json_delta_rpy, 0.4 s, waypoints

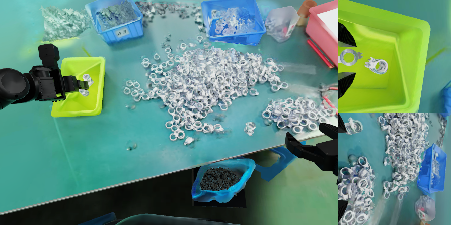R 373 -338 121, 80 21 -56, 27 -96 2, 94. L 565 424 62, 50 9 -86, 17 -98 0, 41. Camera 150 0 698, 43 9 -90, 4 -100 -8

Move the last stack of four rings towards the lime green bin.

{"right": {"position": {"x": -0.4, "y": 3.4, "z": -2.7}, "rotation": {"roll": -0.5, "pitch": 2.5, "yaw": 0.0}, "grip": 0.92}, "left": {"position": {"x": -27.7, "y": -11.9, "z": 37.7}, "rotation": {"roll": -0.1, "pitch": 0.1, "yaw": -0.4}, "grip": 0.52}}
